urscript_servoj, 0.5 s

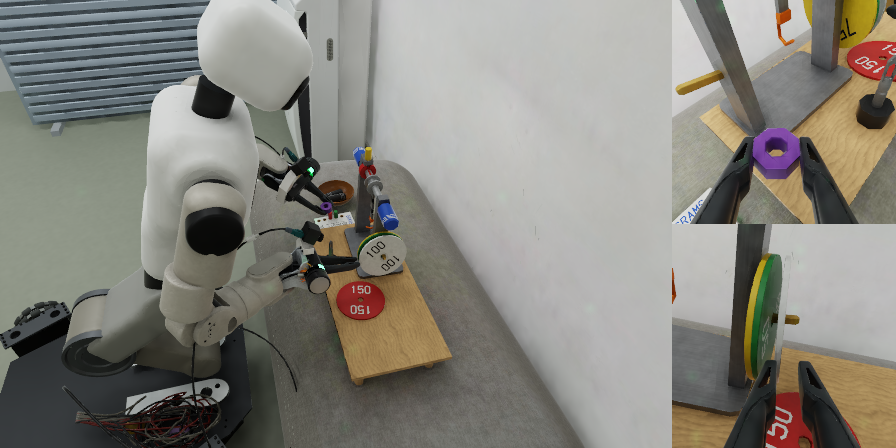R joints 6 -10 31 -15 -13 -32 2, 241 -86 153, 100 2 -8, 4 -99 16, 9. L joints -9 47 -39 -16 -24 -1 -1, 232 113 141, 68 -65 -35, -72 -68 -14, 26. Camera 41 -712 827, 19 73 -66, 97 -25 0
servoj([0.1131, -0.1781, 0.5470, -0.2543, -0.2324, -0.5518, 0.0337]) # right
rq_move(204) # right
servoj([-0.1600, 0.8269, -0.6760, -0.2717, -0.4140, -0.0255, -0.0214]) # left
rq_move(112) # left

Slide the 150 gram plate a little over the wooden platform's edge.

servoj([0.0903, -0.3323, 0.5666, -0.3256, -0.1974, -0.4096, 0.1927]) # right
rq_move(207) # right
rq_move(255) # left
